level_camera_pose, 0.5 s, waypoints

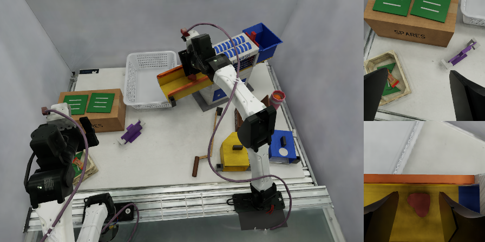R 32 683 680, -33 57 75, 89 -6 44, 54. L -349 628 329, -20 42 88, 98 1 22, 82. Camera 932, -1 86 51, 100 1 0
R508671420467557575589494544054 L413657332480542588598501522082

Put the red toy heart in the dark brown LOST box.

R509682420474572565590493544054 L413657332480542588598501522083
